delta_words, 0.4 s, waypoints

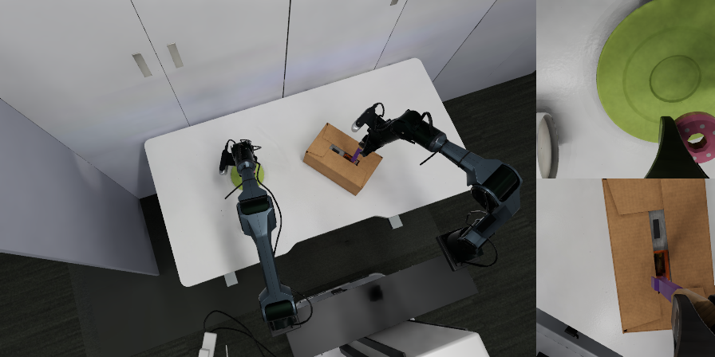R 306 1161 456, -27 95 14, 64 7 76, 16. L -66 1390 433, 8 100 1, 12 -2 99, 33. Camera 1455, 0 96 28, 100 0 0

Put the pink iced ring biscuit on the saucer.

R left 8 down 11 away 5 tipaway 3 ccw 3 tipright 1 close 16 L left 20 down 1 away 3 cw 2 tipleft 3 close 5
